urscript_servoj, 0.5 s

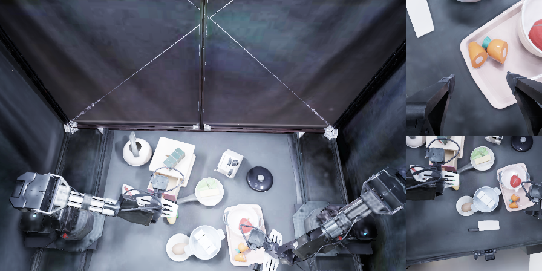R joints 33 -19 57 -34 30 84, -111 -197 79, 1 49 -87, 91 -36 -20, 67. L joints -4 0 35 34 56 -103, 73 144 88, 46 -9 -89, 19 98 0, 37. Camera -220 1 1242, 45 -1 -89, 2 -100 2
servoj([0.5791, -0.3230, 0.9897, -0.5888, 0.5257, 1.4731]) # right
rq_move(2) # right
servoj([-0.0689, 0.0022, 0.6022, 0.5929, 0.9849, -1.7903]) # left
rq_move(115) # left

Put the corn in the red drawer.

servoj([-0.3220, 0.2043, 0.4871, 0.7765, 1.2009, -2.2639]) # left
rq_move(4) # left
